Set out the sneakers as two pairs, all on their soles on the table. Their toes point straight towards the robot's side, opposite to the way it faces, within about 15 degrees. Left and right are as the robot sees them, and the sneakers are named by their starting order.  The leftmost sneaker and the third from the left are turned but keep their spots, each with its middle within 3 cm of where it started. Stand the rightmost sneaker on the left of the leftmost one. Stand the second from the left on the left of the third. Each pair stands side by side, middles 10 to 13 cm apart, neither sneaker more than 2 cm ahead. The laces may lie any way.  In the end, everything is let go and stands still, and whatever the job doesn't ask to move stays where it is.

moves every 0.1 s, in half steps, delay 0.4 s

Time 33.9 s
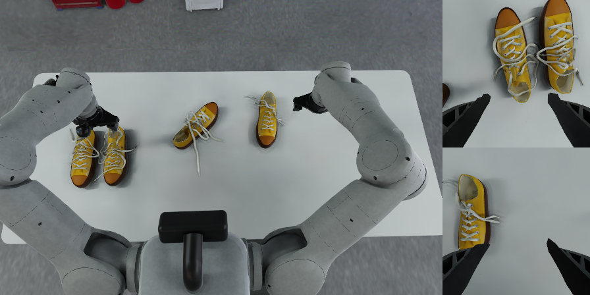C570 R581745375501599517600500494082e587643294 L404745354500600500401500515082e401633290

L509500519498504504500e525500523
L522502540498510510500e555502545
L542508559498516513500e584510565
L569520572495522512500e607524576
L606532577496528511500e625540579
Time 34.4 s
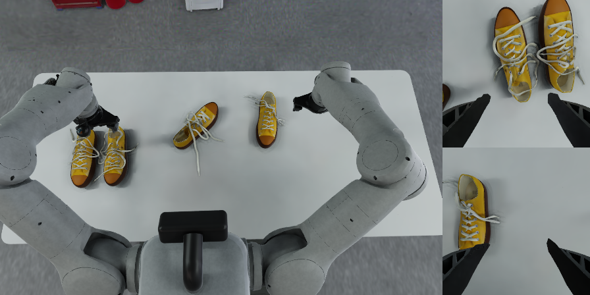C570 R581745375501599517600500494082e587643294 L405744356499600500401499516082e404634293

L643546569495536510500e637554571
L679558552493540504500e642566559
L701566531493540498500e639576543
L706568507493540495500e627574524
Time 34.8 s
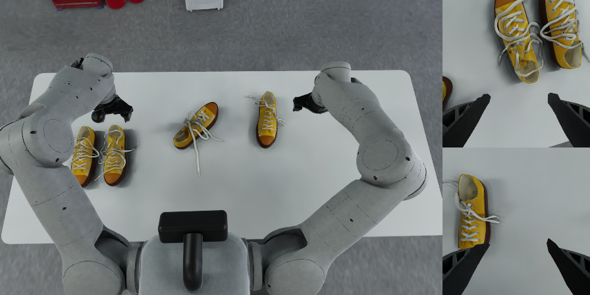C570 R581745375501599517600500494082e587643294 L418747370492600499405492530082e422638304

L691562486492536494500e608568511
L655550476492528494500e584556501
L596532479496516495500e551534498
L539514490499508498500e520514498
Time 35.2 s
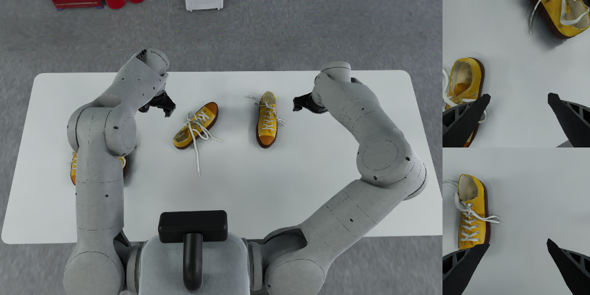C570 R581745375501599517600500494082e587643294 L456758378493600498416495554082e446649313

L507502499
hold
hold
hold
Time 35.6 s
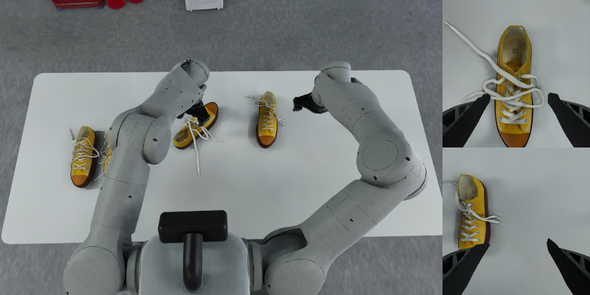C570 R581745375501599517600500494082e587643294 L477764374495600495424500565082e459657314

L500512500
L500524500
L500532500
L500522500
L499522498
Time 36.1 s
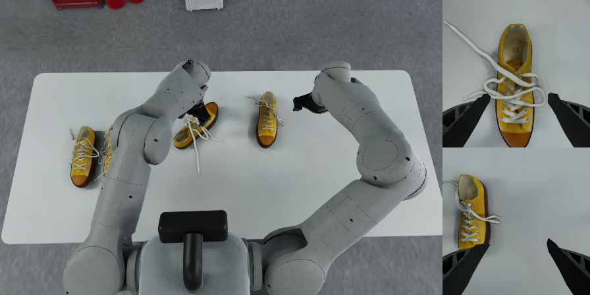C570 R581745375501599517600500494082e587643294 L478765374495600495424500566082e459659314

L500526500
L499532498
L500520500
L500520500
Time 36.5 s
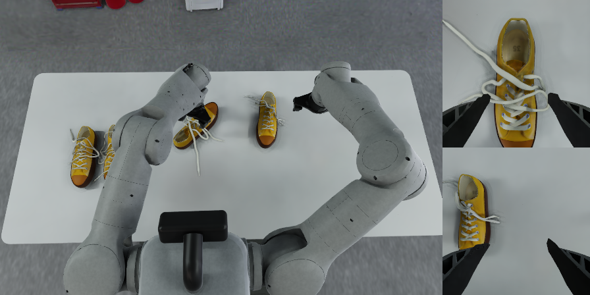C570 R581745375501599517600500494082e587643294 L478769374496600495424500565082e459662315

L500524500
L499532498
L499522498
L499522498
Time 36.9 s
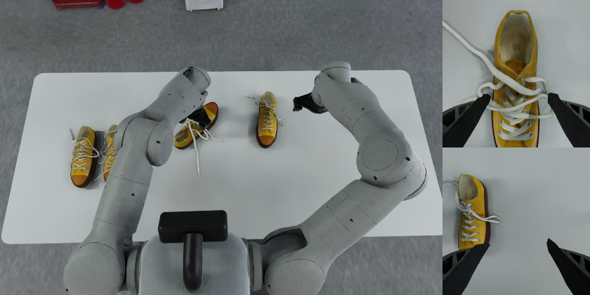C570 R581745375501599517600500494082e587643294 L478774375496600495424500565082e459666315

L500524500
L499526498
L499522498
L498514501
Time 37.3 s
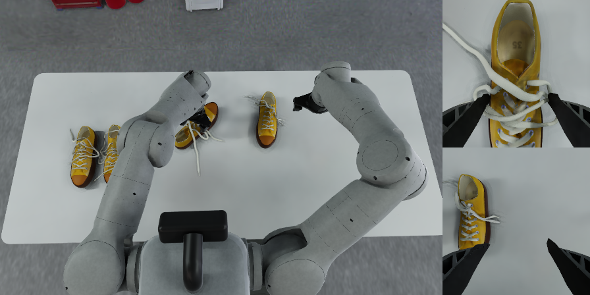C570 R581745375501599517600500494082e587643294 L478779374496600495424500565082e459670316

L498510501
L498506501500500500460
L499504498500500500460
L496500501501500502460
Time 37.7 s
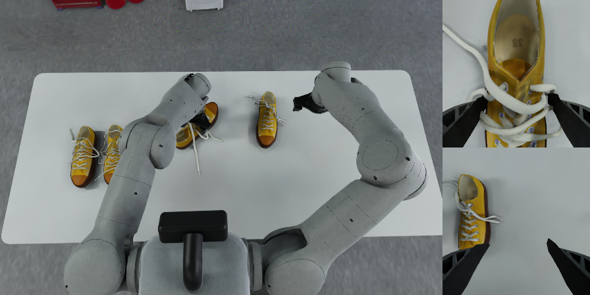C570 R581745375501599517600500494082e587643294 L478783374496600495424500565082e460673316

L496500501501500502460
L496500501501500502460
L528478510510500496490
L558454518519500491490
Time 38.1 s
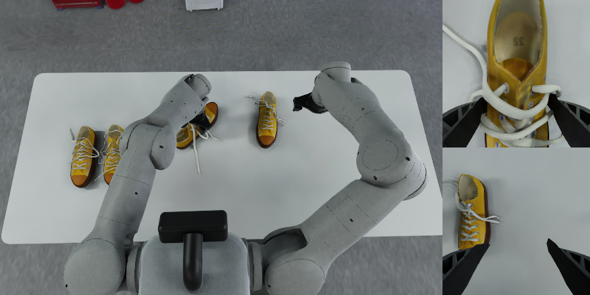C570 R581745375501599517600500494082e587643294 L479783374496600495424501565077e460674316

L581436522522502486490
L582432524523502487490
L578434522523500487490
L579436521523500487490
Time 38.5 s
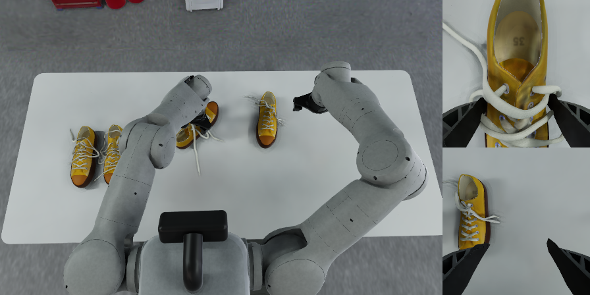C570 R581745375501599517600500494082e587643294 L481782375497600499424499565077e460671315

L547458514513500494490
L518482505e493492501
L501496502e486500505
L504496502
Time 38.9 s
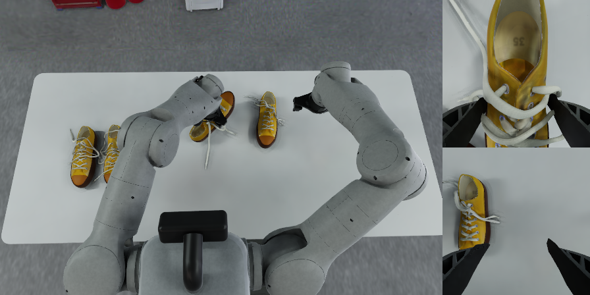C570 R581745375501599517600500494082e587643294 L499769380508598517423495564077e463659313

L503496500
L503496500
L501496502
hold
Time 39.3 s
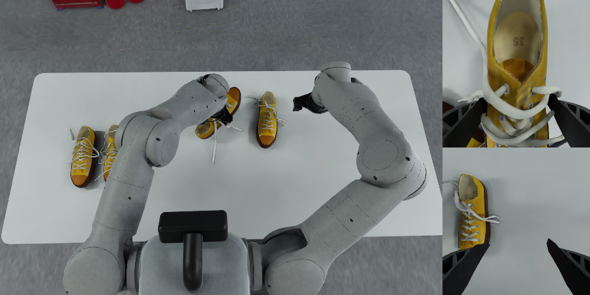C570 R581745375501599517600500494082e587643294 L501767380508598519424494564077e463656313

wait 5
L500500500499480496490
L500500500498458491490
L499502498492428485490
L500502500491406481490e470512511
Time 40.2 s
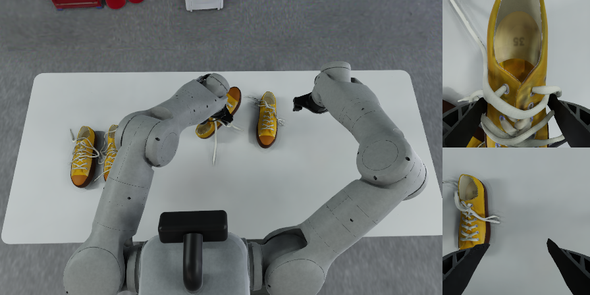C570 R581745375501599517600500494082e587643294 L501767380508598519424494564077e463656313

L502502499490400480490e465514512
L505502493489398478490
L503502495489400478490
L502502496489400478490
